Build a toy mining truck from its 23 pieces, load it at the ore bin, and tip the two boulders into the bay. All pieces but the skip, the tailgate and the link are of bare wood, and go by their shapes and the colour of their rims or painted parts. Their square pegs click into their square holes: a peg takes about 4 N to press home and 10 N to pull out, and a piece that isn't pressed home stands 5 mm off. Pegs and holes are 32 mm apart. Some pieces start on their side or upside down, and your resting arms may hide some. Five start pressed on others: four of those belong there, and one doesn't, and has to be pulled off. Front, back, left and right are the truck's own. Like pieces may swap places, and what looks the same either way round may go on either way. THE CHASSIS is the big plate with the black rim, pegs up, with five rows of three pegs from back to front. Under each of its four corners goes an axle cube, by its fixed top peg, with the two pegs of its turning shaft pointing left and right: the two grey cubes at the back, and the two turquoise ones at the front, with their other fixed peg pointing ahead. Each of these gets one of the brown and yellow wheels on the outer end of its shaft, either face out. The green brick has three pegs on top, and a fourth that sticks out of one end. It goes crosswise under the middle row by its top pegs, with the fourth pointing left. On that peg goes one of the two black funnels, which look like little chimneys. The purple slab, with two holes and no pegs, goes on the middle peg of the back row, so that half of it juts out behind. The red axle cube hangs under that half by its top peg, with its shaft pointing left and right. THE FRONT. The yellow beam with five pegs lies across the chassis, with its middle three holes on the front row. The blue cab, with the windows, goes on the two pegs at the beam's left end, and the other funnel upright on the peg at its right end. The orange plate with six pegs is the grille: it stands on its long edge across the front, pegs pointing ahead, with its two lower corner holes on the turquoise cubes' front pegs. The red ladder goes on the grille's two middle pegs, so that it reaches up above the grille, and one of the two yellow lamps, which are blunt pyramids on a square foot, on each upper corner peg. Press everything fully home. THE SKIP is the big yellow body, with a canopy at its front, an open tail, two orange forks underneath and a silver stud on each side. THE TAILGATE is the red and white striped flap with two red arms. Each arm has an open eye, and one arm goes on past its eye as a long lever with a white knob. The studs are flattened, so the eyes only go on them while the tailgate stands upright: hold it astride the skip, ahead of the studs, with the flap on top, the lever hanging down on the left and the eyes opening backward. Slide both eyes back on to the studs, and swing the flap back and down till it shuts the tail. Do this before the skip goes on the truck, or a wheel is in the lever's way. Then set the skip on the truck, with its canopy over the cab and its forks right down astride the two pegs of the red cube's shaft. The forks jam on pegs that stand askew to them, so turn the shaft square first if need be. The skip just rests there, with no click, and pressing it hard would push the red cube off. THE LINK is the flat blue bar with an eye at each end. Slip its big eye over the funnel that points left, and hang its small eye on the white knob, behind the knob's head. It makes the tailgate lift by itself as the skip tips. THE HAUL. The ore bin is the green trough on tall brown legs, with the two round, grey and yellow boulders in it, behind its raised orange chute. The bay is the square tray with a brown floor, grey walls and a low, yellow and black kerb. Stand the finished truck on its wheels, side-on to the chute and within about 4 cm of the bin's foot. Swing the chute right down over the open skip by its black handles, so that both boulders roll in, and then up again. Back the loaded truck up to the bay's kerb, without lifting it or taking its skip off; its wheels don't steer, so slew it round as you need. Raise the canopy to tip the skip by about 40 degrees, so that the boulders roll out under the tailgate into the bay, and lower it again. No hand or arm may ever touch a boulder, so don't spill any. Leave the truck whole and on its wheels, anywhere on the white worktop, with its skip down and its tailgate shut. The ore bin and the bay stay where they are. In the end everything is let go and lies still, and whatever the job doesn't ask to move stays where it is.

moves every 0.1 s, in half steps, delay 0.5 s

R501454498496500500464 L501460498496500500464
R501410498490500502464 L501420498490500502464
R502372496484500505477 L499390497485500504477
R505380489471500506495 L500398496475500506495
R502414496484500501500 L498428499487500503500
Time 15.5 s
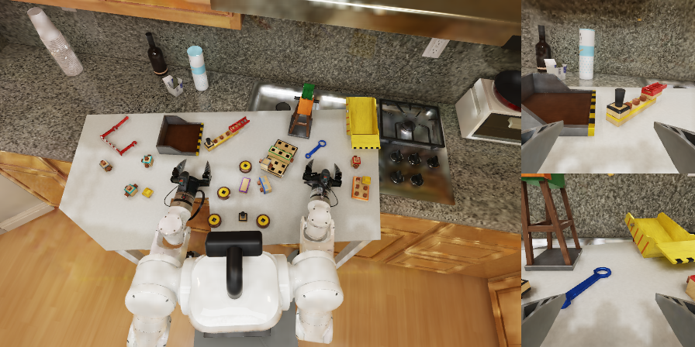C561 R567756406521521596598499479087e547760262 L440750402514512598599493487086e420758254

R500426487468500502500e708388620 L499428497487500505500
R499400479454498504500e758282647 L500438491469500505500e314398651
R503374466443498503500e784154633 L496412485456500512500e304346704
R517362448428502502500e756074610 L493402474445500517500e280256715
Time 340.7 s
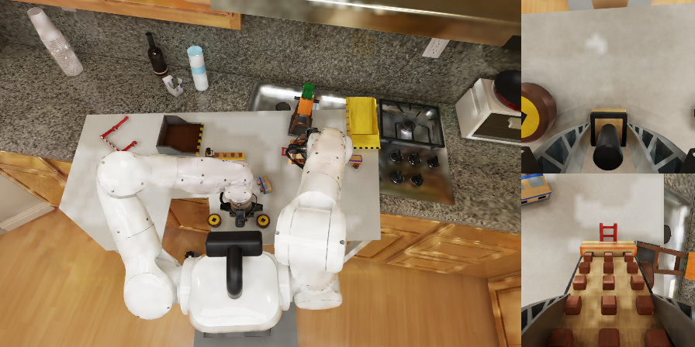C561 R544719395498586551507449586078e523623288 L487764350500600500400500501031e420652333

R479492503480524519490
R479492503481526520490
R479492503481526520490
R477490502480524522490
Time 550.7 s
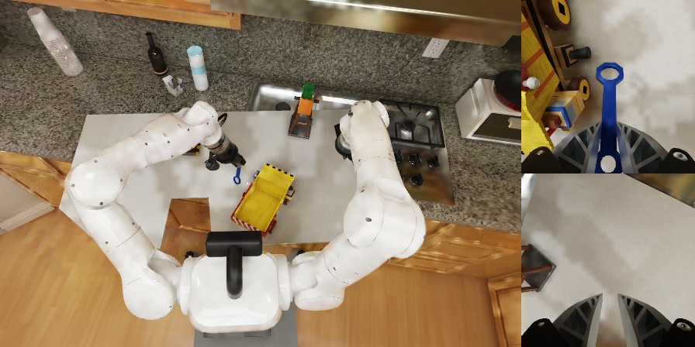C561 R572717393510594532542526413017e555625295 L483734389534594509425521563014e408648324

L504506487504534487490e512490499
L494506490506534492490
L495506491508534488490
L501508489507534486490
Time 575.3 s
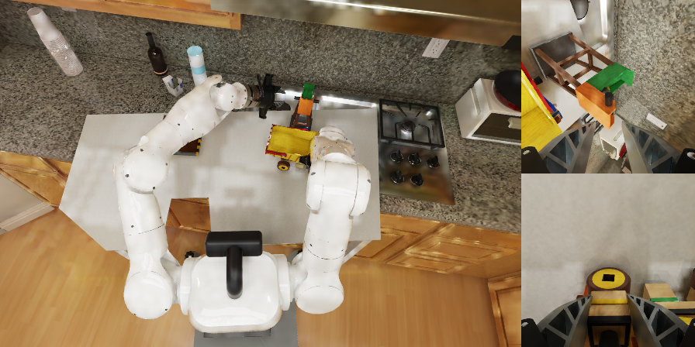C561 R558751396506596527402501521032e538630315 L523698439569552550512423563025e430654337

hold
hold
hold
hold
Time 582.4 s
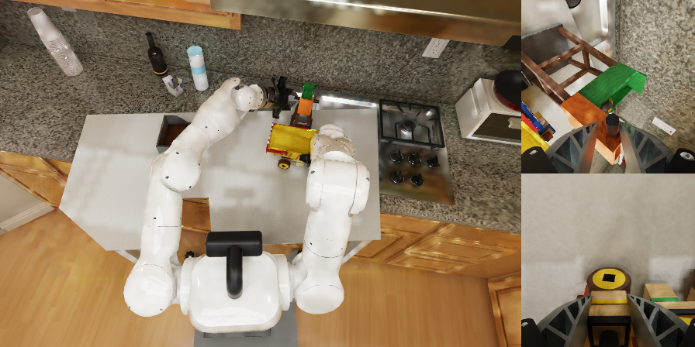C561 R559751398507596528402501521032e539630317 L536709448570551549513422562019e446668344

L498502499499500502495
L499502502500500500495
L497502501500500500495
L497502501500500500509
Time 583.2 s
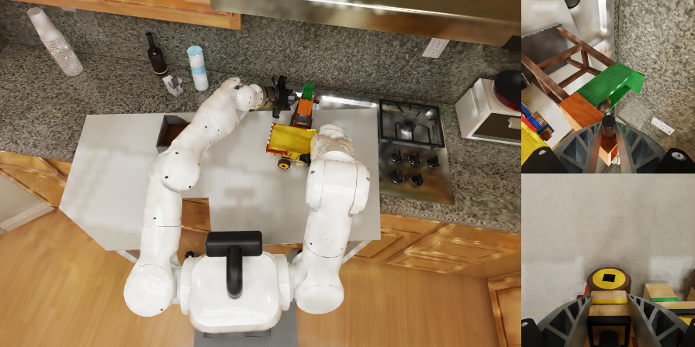C561 R559751398507596528402501521032e539630317 L536708448570551549513422562012e446668344

L498500490499496502500
L496502480
L497502470
L495506464497502501500
L496512462495502502500
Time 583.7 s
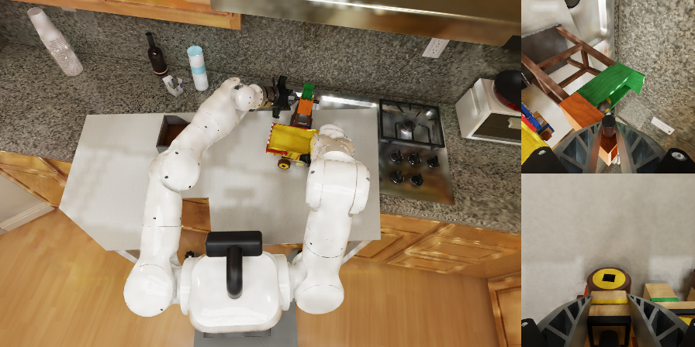C561 R559751398507596528402501521032e539630317 L536708448570551549513422562012e445667344

L497518461
L498522459
L498530459495502502500
L497536461494502504500
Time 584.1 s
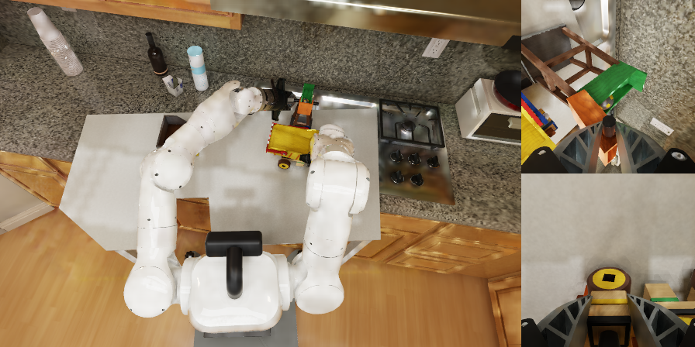C561 R559751398507596528402501521032e539630317 L535708445569551551512422562012e441663342

L497542465494502504500
L496546467494502504500
L495550473494500504500
L496540480
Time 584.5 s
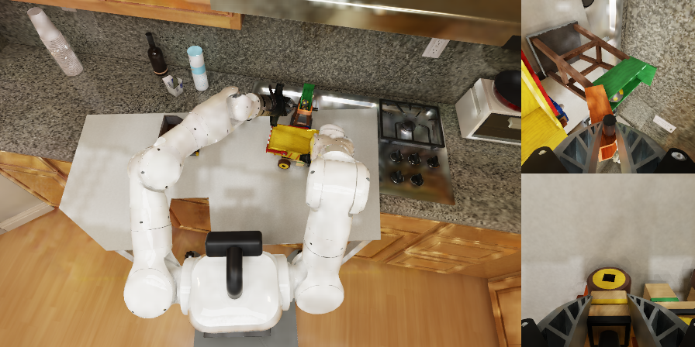C561 R559751398507596528402501521032e539630317 L533709439569552550512423563012e435659340

L501518489
L502512492
L503512495498500499500
L502514496
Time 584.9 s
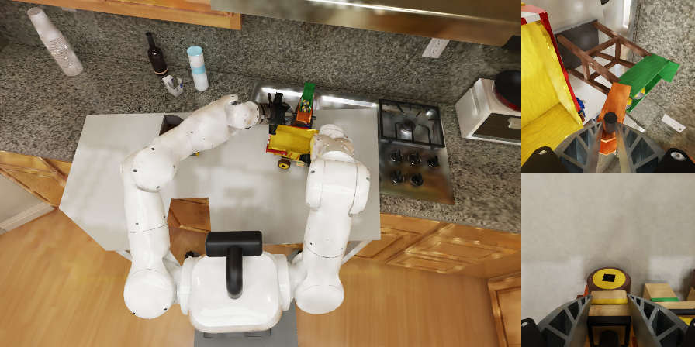C561 R559751398507596528402501521032e539630317 L533716433569554548513426565011e432657339

L502510496
L502510496
L502510496500500500500
L503510499e509498500
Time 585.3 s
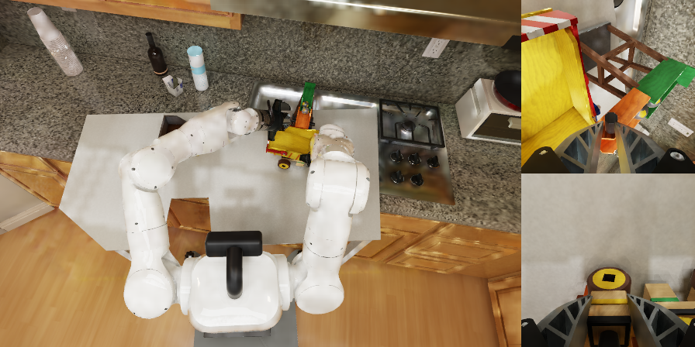C561 R559751398507596528402501521032e539630317 L532721431569555547514426566011e431658339

L504508502498500499500
L504504500
hold
hold
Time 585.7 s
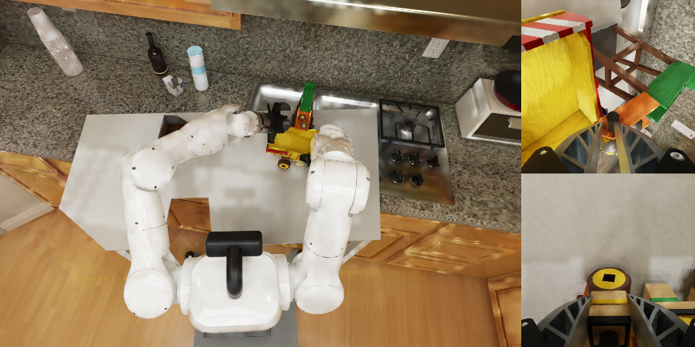C561 R559751398507596528402501521032e539630317 L532724430568556547514427567011e431659340

hold
hold
hold
hold
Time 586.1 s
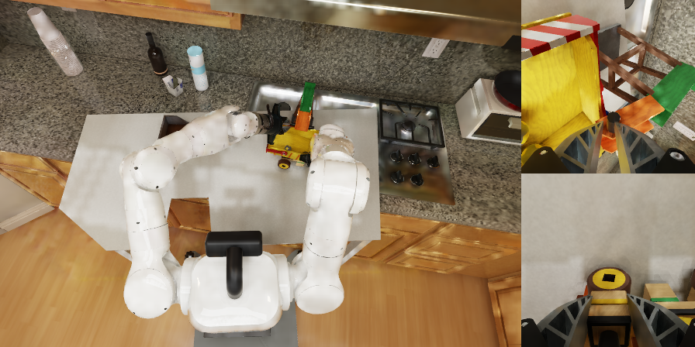C561 R559751398507596528402501521032e539630317 L532725430568556546514428568011e432659340

hold
hold
L500502500499502502500
L500502500496506503500
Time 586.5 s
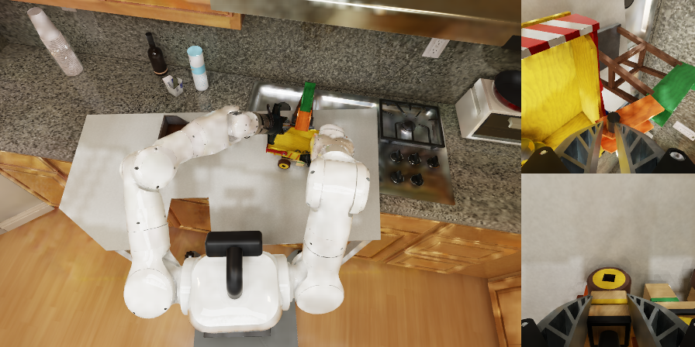C561 R559751398507596528402501521032e539630317 L532725430569556546514428568011e432659340

hold
L498504499
L498504499
L498504499
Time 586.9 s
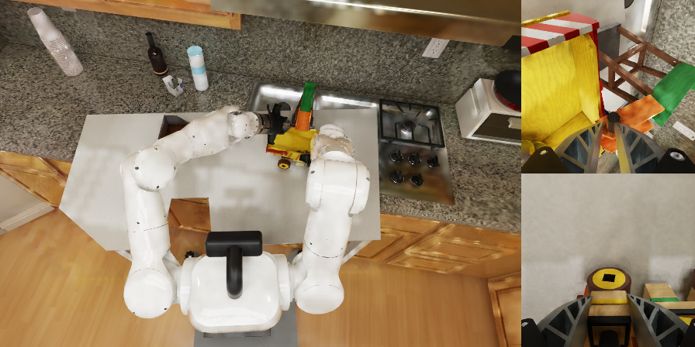C561 R559751398507596528402501521032e539630317 L532725430569556546514428568011e432659340

L498504499
L498504499
L498504499
L498504499
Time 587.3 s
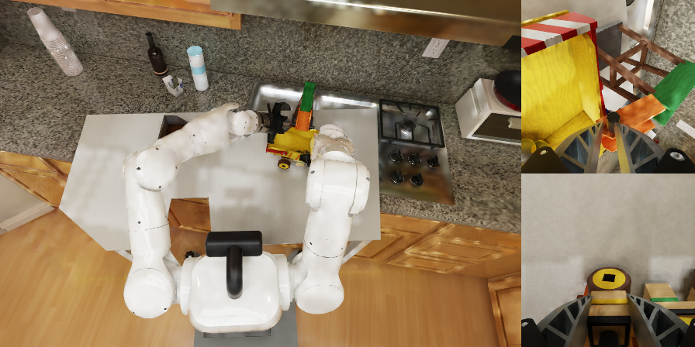C561 R559751398507596528402501521032e539630317 L532725430569557544516429568011e433659340

L498504499
L498504499
L498504499
L498504499
L498504499
L498504499
L498504499
L498504499
L498504499
L498504499
L498504499
L498504499
L498504499
L498500499
L498496499500498500500
L498486499
L498476499
L500464504503500499500
L502454510
L503450517505500498500
L504448520507500499500
L506450523505500498500
L507452526505502498500
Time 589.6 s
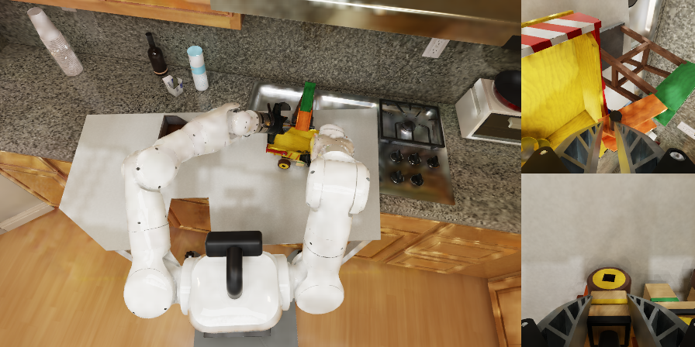C561 R559751398507596528402501521032e539631317 L532725429568558544516429569011e433659340

L508456533505500498500
L506464537
L508468538505500498500
L507470539506500496500
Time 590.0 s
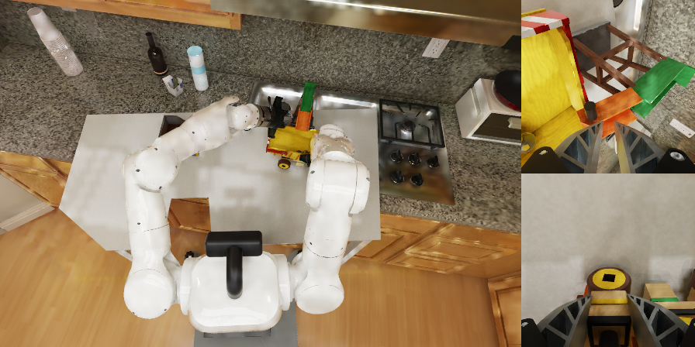C561 R559751398507596528402501521032e539631317 L532718432568557546515428567011e434657339

L505478536
L505482531
L502484523
L502486519504500497500
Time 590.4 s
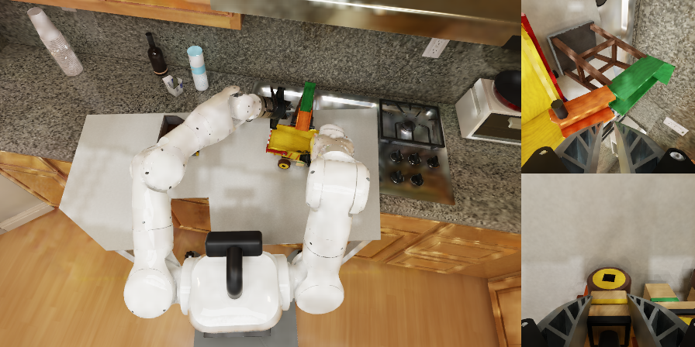C561 R559751398507596528402501521032e539631317 L534711438569556547515426566011e438659340

L503488517
L503490517
L503490517503500499500
L500490518
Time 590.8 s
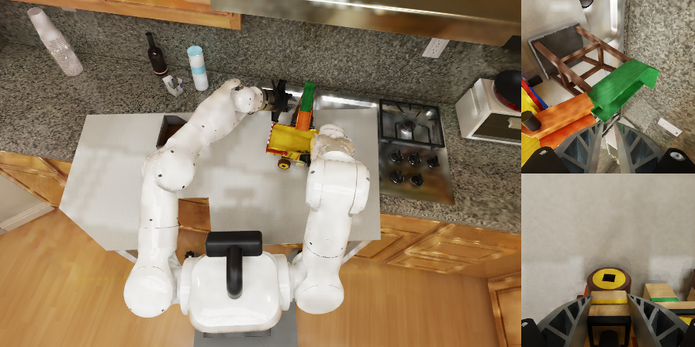C561 R559751398507596528402501521032e539631317 L535709444569555547515425565011e443664343

L501492512
L499492511
L499492506
L498492504
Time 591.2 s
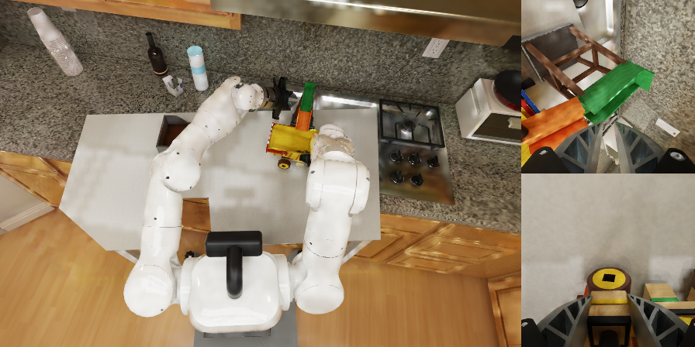C561 R559751398507596528402501521032e539631317 L536709447569554548515425564011e447667344

L499490502
L499490502
L500492500
L500494500
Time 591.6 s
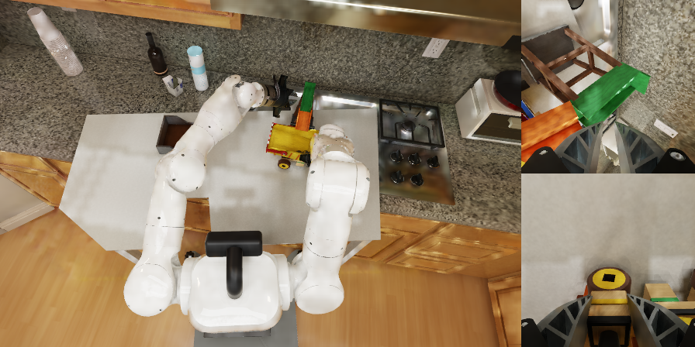C561 R559751398507596528402501521032e539631317 L536709449569554548514424564011e449669344

L500496500
L500496500
hold
hold
